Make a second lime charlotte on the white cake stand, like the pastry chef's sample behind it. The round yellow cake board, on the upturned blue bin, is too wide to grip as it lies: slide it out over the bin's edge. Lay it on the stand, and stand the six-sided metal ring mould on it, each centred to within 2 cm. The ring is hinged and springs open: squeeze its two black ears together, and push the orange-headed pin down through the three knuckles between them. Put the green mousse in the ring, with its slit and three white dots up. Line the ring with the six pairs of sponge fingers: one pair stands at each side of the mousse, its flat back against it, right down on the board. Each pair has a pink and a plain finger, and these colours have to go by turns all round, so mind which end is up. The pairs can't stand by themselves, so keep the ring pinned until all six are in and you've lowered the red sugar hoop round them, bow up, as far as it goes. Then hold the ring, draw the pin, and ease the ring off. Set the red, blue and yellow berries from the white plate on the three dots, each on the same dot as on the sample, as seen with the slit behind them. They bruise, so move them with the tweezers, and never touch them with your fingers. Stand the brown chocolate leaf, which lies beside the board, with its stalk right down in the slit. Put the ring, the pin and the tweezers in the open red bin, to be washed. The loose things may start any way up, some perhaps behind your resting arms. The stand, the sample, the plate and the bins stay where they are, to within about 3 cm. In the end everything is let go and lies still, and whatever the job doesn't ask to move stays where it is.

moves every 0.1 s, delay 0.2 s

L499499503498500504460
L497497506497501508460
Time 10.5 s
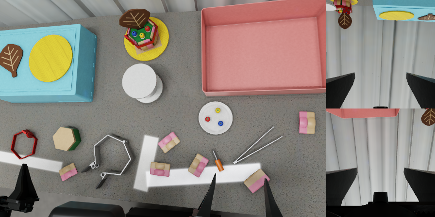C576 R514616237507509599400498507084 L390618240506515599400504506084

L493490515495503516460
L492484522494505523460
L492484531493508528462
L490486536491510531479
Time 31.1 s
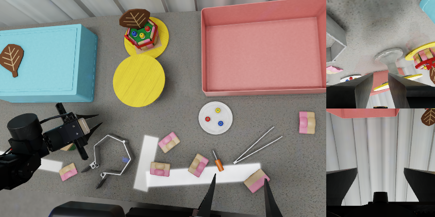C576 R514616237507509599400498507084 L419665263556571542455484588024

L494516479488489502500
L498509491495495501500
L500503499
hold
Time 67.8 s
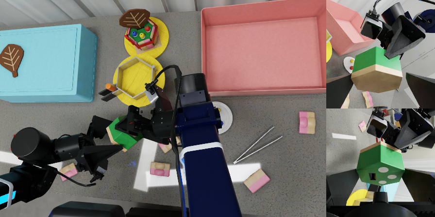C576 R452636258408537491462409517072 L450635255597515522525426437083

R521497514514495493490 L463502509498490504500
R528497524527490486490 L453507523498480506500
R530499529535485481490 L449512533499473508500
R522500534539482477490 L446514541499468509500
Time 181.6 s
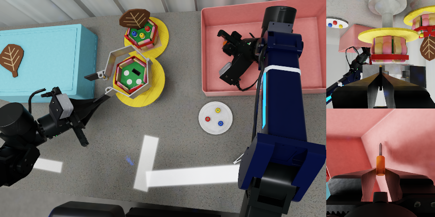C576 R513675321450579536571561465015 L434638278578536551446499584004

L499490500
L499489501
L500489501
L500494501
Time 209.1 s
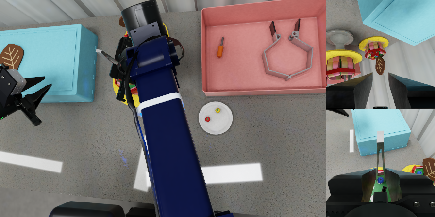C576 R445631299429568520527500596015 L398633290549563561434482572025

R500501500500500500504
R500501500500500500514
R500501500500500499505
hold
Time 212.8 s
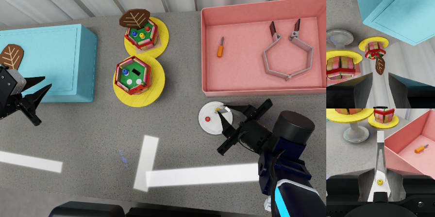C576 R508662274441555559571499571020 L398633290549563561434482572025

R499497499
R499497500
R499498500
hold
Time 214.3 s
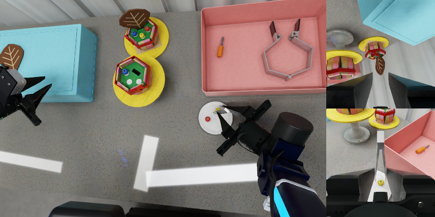C576 R507663274441554560570498571020 L398633290549563561434482572025

R500509499
R500505500
R500503500
R501502500
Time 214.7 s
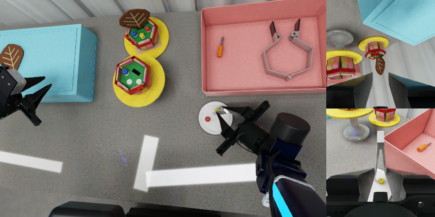C576 R507665274441554560570498571020 L398633290549563561434482572025

R500502500
R500502499
R500502499
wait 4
R500500500500500500489
R501500500500500500489
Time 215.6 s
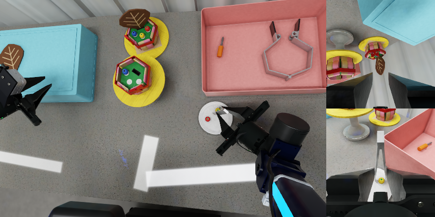C576 R507666274441554560570499571020 L398633290549563561434482572025

R501501500500500500494
R500501500500500500495
R500500500500500499495
R500500500500500499504
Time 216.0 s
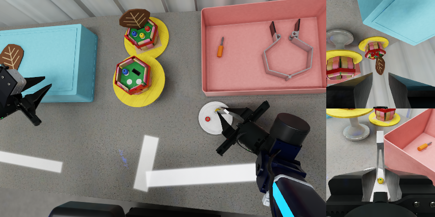C576 R507666274440554560570499571014 L398633290549563561434482572025

hold
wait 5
R501494500
R501487500
R495467499500499501500
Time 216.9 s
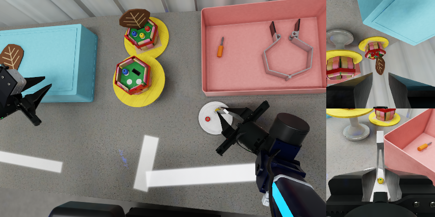C576 R507665273441555560571499571014 L398633290549563561434482572025

R491452497500498501500
R481439495500496501500
R475435492498496502500
R468433493497495502500
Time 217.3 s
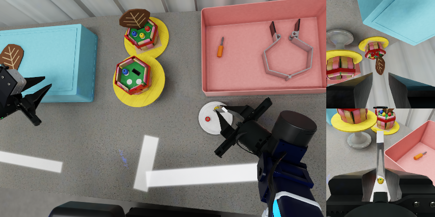C576 R505649273441555559569496572014 L398633290549563561434482572025

R466434495497496502500
R460438499497495502500
R456441503497495502500
R447452511497494502500
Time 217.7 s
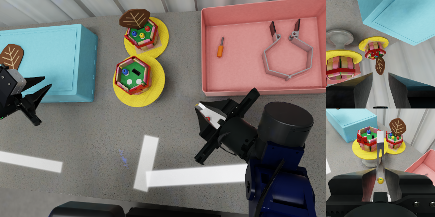C576 R491622272436555554563497577014 L398633290549563561434482572025

R442461517497494502500
R438485527498494502500
R438503533498494503500
R446523535499495503500
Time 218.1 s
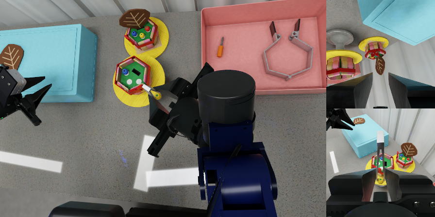C576 R469607278431555547555499583014 L398633290549563561434482572025

R454532535501496503500
R473531525502498502500
R487525515
R496513508502500502500
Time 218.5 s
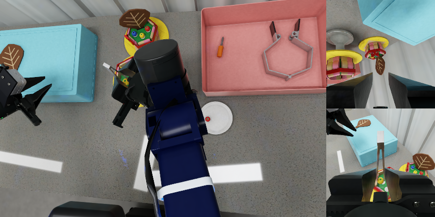C576 R451621289427556540550502587014 L398633290549563561434482572025

R497509505
R498503503
R499499502
R499498502
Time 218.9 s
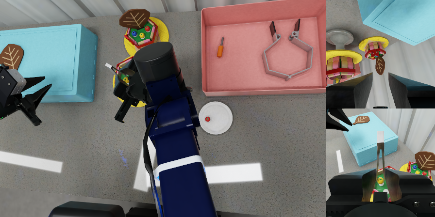C576 R450625291427555541550501587014 L398633290549563561434482572025

R499498502
R499497502
R499497502
R498498501
R498499501
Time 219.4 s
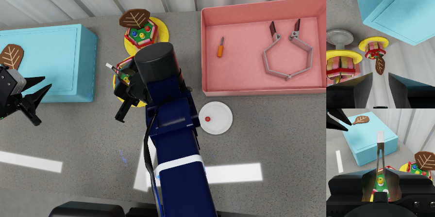C576 R450626291427555542550501587014 L398633290549563561434482572025

hold
hold
hold
hold
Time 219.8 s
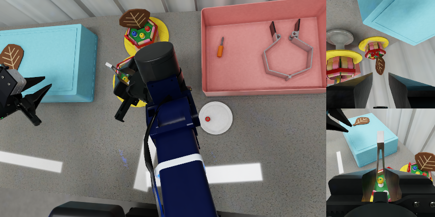C576 R450625291427554541550501587014 L398633290549563561434482572025

hold
R500501500
R499502500
R499506500
R499509499
R500510499
R500509499
R500509499
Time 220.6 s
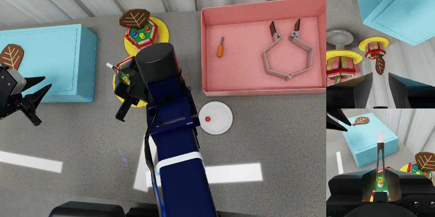C576 R450628291427554541550501587014 L398633290549563561434482572025

R500509499
R500508500
R500504500
R501502499
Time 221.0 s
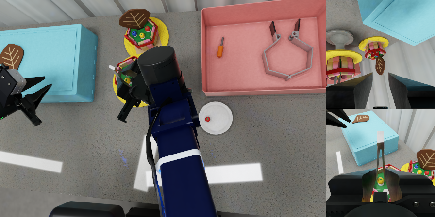C576 R450630291426554541550501587014 L398633290549563561434482572025

hold
hold
hold
hold
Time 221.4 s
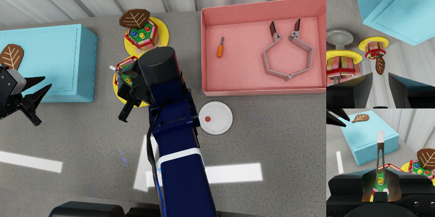C576 R450631291427554541550501587014 L398633290549563561434482572025

hold
hold
hold
R500499500500500500514
R500499500500500500506
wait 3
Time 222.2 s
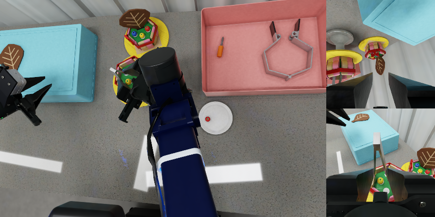C576 R450631291427554541550501587021 L398633290549563561434482572025

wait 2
R500496500
R500491500
R499483500
R499477500
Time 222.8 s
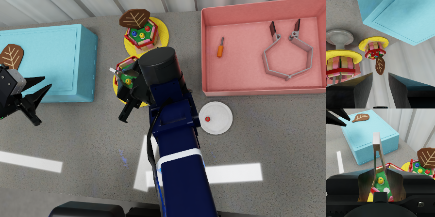C576 R450630291427554541550501587021 L398633290549563561434482572025

R500475500
R501475499
R512475493499504500500
R524473488499508500500
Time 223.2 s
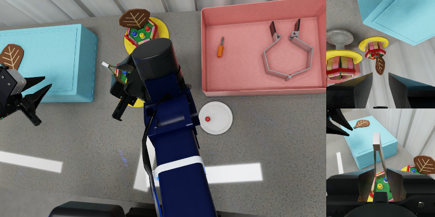C576 R450620291426553542549501587021 L398633290549563561434482572025

R543484481499515499500
R556497476499519499500
R559518476499519499500
R556529479500518499500
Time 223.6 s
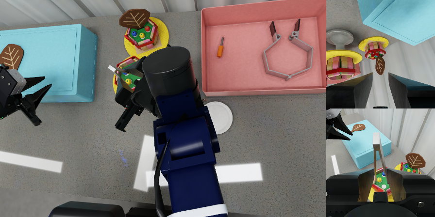C576 R464613283433554552562501579021 L398633290549563561434482572025

R549541481500516499500
R544544484501515500500
R539549487502514500500
R536550489503513499500
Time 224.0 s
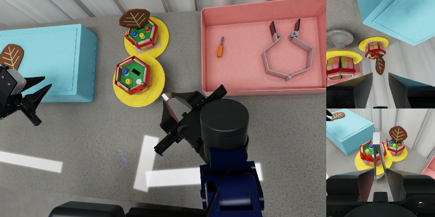C576 R484629274446556563577502564021 L398633290549563561434482572025

R532552491503511499500
R530553492503510499500
R521542495504507499500
R512530498504504499500
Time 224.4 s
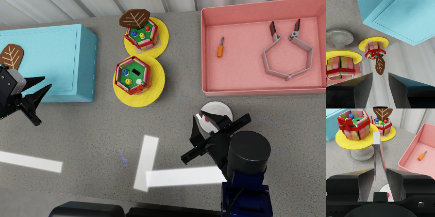C576 R497651268456557570585502552021 L398633290549563561434482572025

R505516502504501500500
R503509501
R501503501
hold
